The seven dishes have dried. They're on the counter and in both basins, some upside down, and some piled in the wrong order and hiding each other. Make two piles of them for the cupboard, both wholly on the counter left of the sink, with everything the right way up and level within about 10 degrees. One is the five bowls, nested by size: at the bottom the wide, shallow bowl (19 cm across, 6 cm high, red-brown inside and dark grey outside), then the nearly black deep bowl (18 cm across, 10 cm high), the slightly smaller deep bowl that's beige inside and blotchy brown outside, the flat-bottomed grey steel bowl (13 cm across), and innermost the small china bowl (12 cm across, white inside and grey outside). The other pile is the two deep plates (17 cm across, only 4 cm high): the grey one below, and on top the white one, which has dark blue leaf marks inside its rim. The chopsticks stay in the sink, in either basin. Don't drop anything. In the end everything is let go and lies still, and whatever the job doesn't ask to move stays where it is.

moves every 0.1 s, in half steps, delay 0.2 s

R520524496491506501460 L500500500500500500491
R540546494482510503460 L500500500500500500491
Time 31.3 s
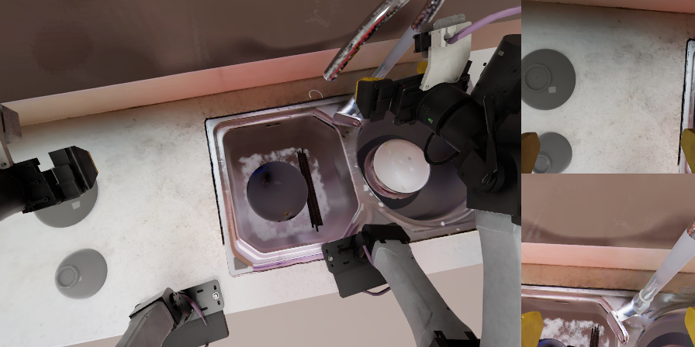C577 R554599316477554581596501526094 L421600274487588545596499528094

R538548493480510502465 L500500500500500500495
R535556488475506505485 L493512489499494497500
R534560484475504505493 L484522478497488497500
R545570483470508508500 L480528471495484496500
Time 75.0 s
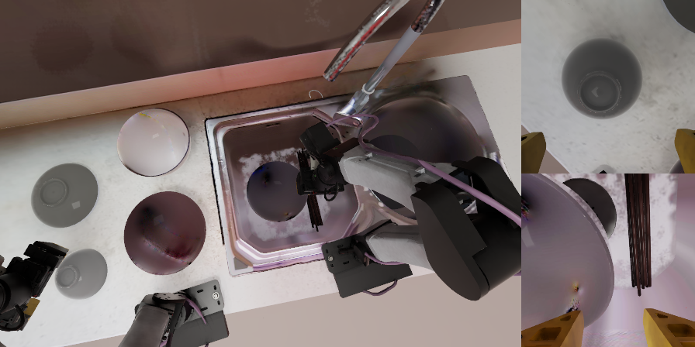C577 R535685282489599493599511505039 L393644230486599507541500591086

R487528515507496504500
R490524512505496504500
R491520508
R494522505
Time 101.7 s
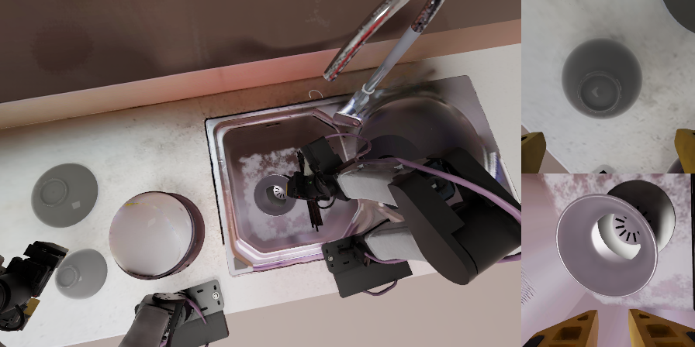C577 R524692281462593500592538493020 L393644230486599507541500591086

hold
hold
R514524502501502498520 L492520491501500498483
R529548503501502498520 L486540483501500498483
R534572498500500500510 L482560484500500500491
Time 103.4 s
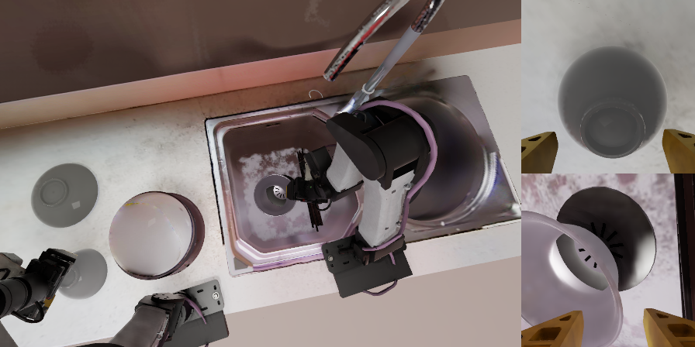C577 R527711282462593501592538493039 L390658228485599506540500592070

R496514492 L497518501
R498506493 L500514500
R500502492 L500510500
R500502492 L502508501
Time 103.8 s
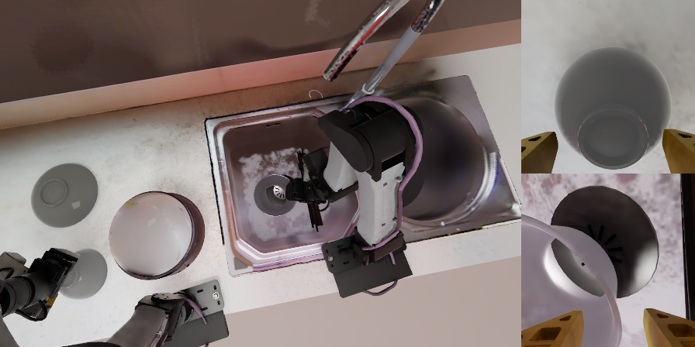C577 R527714282462593501592538494039 L389661228485599506540500592070

R501502490 L502508501
R504502489 L503508499
R504502489 L503508499
R504502489 L502504501
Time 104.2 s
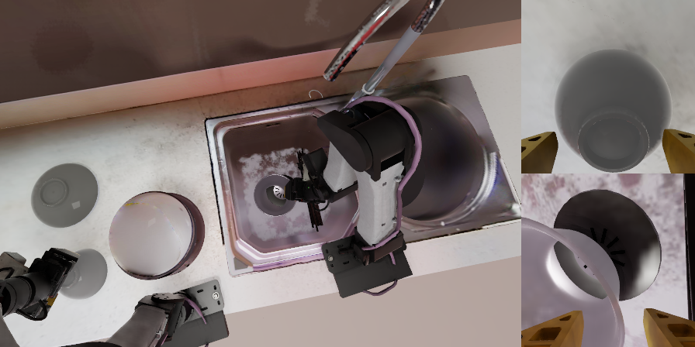C577 R526714282462592502592538494039 L389661228485599506540500592070

R503502490
R502500494
R501500496
hold
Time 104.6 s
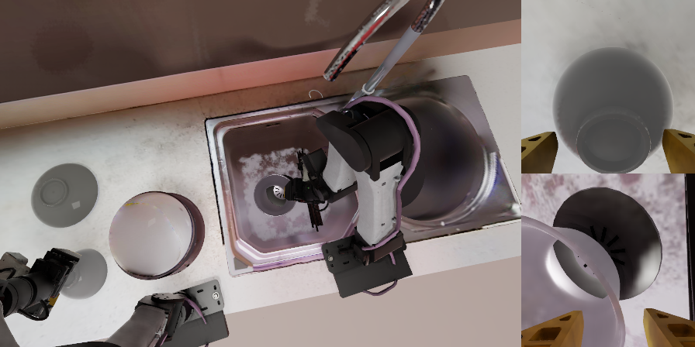C577 R526715282462592501592538493039 L390662228486599507540500591070

hold
hold
R501500498500500500460
R501500498500500500460
R501500498500500500484
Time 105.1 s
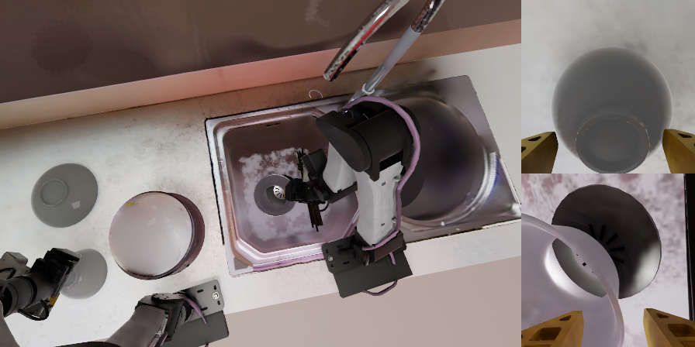C577 R526715281462592501592538493028 L390662228486599507540499591070

hold
hold
hold
hold
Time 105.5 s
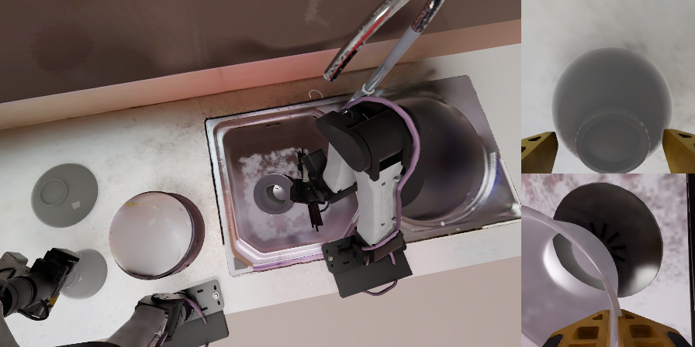C577 R526714281461592501592539493004 L390662228486599507540499591070

hold
R504478501 L502504501
R502454501 L503508503
R499426502 L503506503
R494410506 L503506503
R491408501 L503504503
R493412489490502497497 L502504501
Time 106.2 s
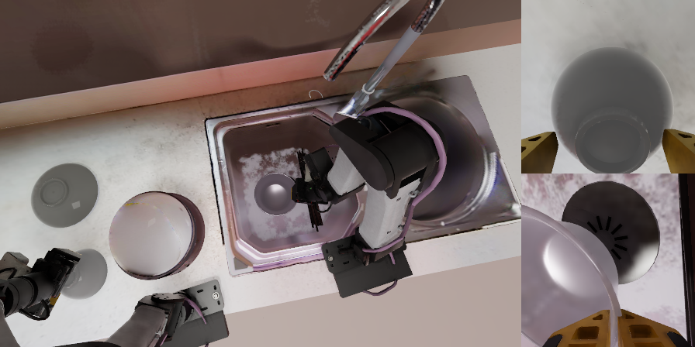C577 R527707281462592503592538494003 L390662228486599507540499591070

R497438482487502494497 L502504501
R495436484487502494497 L504504501
R492430485489502496497 L504504501
R488430492492502498497
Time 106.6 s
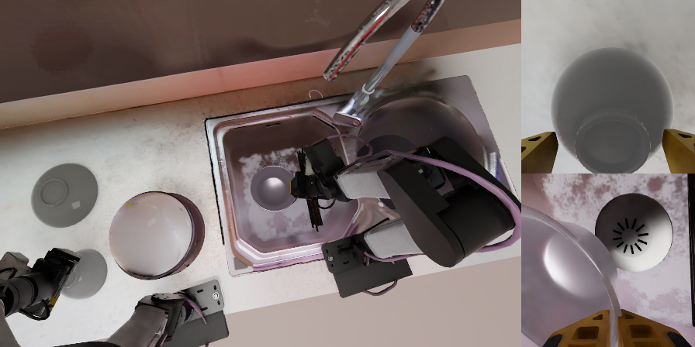C577 R525694282461592504592539494003 L390662228486599507540499591070

R480420498
R478416495
R477410493
R475404494
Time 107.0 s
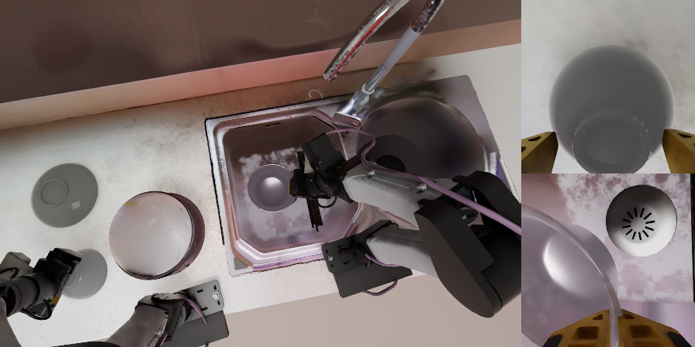C577 R523684281463593501593537494003 L390663228486599507540499591070

R473404492
R474404488496504501497
R483428493497506501497
R482426492497506501497
